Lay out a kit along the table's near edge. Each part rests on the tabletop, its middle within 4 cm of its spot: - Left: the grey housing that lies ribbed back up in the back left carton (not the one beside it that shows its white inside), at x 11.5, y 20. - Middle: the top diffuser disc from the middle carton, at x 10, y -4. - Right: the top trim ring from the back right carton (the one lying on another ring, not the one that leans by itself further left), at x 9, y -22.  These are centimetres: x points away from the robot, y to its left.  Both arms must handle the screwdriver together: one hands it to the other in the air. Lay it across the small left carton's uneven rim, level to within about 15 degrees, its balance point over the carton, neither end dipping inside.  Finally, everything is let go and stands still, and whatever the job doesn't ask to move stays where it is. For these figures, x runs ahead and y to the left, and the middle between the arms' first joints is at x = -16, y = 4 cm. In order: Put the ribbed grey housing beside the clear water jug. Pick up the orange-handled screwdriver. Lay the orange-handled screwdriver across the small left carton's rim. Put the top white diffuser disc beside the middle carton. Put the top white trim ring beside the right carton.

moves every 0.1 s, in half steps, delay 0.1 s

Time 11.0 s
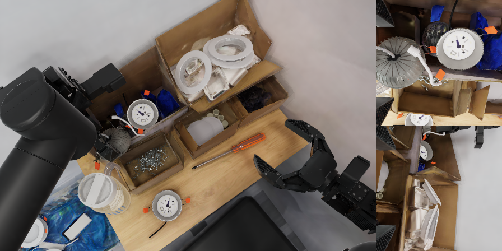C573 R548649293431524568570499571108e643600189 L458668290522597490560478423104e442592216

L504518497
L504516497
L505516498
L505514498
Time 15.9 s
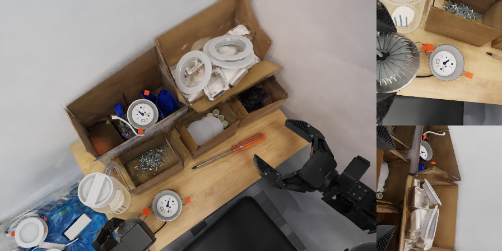C573 R548649293431524568570499571108e643600189 L471688234516594529570510429091e437609144

L487542491496488507490
L484538496498488508490
L487534495496488507490
L488526496497490505490
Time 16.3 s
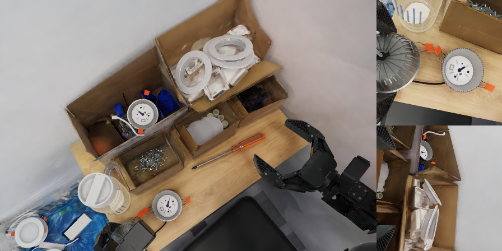C573 R548649293431524568570499571108e643600189 L468695232509596528575512435091e440613145

L492520498500494504490
L494514499500496504490
L498512499
L500512500
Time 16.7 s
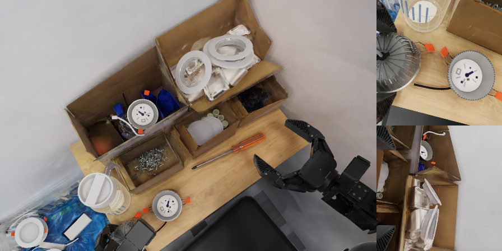C573 R548649293431524568570499571108e643600189 L467699232505596528577514437091e441616145

L498512499
L499512502
L499512502
L500510500
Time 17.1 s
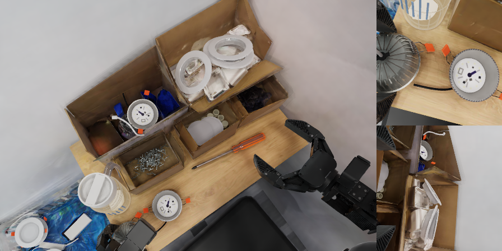C573 R548649293431524568570499571108e643600189 L467701232505596527577514437091e442617145

hold
hold
hold
hold
L499498502500500500514
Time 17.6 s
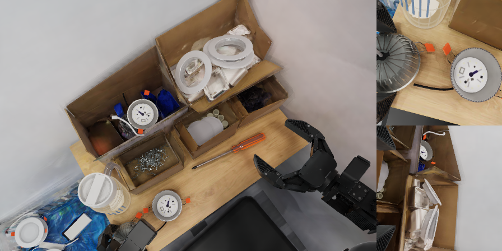C573 R548649293431524568570499571108e643600189 L467702232505596527577514437091e442617145

L499498502500500500513
L499498502500500500512
L500500500500500500506
hold
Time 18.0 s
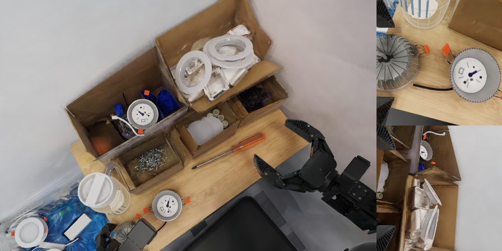C573 R548649293431524568570499571108e643600189 L467702232505596528577514437104e442617145

hold
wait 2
L497470496504504497500
L497440492505506494500
L489424490508506493500
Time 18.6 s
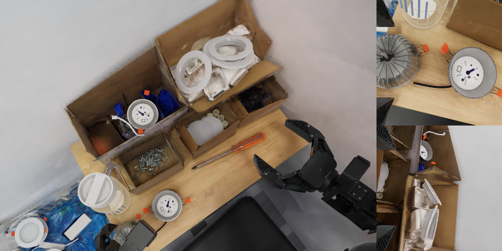C573 R548649293431524568570499571108e643600189 L468696231508595529576513436104e441613143

L490422493510508494500
L491454495505504498500
L494484499
hold
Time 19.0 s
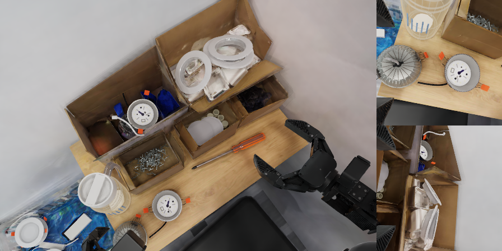C573 R548649293431524568570499571108e643600189 L466687231512594533574514434104e438605137

hold
hold
L524492519504508496460
L546484537508514493460
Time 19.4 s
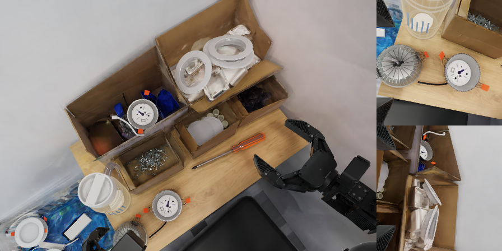C573 R548649293431524568570499571108e643600189 L468686232514593533573513433099e438606138

L553482545511516492460
L554482548511518492460
L554482548511518492460
L553482547511516492460
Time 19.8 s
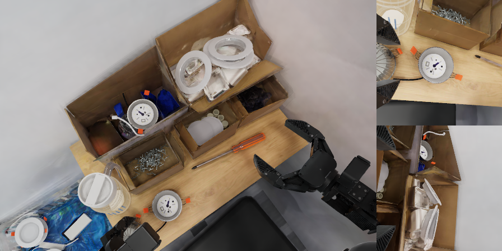C573 R548649293431524568570499571108e643600189 L479683241523590538565514425044e438610143

L553486547510514494472
L553490549510514494485
L554490548510514494494
L551494546510514494500
